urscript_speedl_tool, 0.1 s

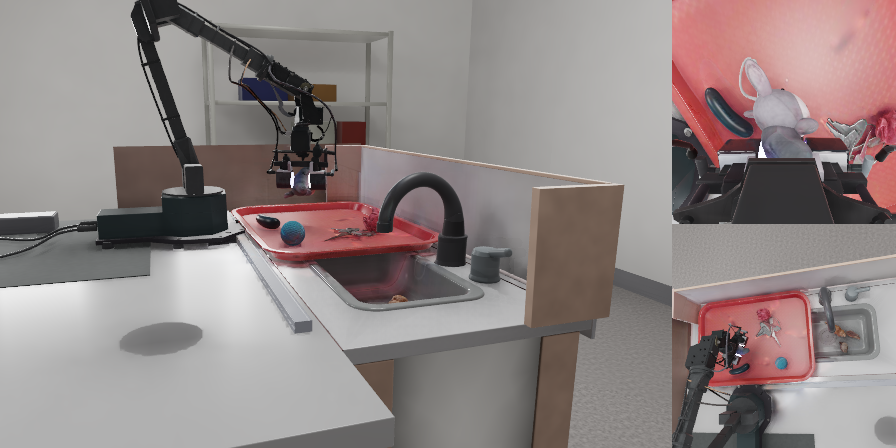R -63 127 979, 0 100 1, 100 0 -8, 28. Camera 221, 0 20 98, 100 -1 0

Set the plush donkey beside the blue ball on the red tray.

speedl(in_tool([-0.125, 0.016, 0.010, -0.01, 0.02, -0.57]), a=5)
rq_move(151)
